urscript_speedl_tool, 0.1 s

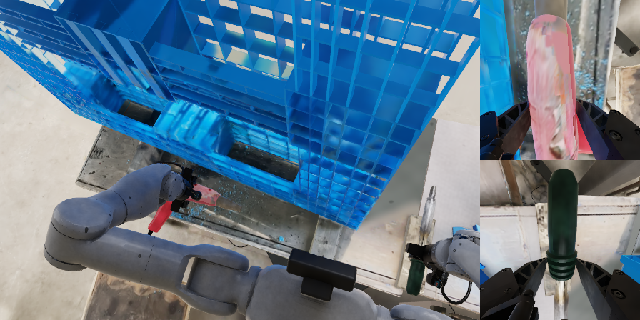R 325 1105 135, -13 98 13, -92 -17 35, 42. L -356 1125 365, 4 98 21, -36 21 -91, 53. Camera 1179, -15 91 38, 99 16 0

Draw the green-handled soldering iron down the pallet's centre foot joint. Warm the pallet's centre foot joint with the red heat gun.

speedl(in_tool([-0.002, 0.003, -0.007, 0.00, 0.00, 0.00]), a=5) # right
rq_move(255) # right
speedl(in_tool([0.002, -0.003, -0.014, 0.00, 0.00, 0.00]), a=5) # left
rq_move(217) # left
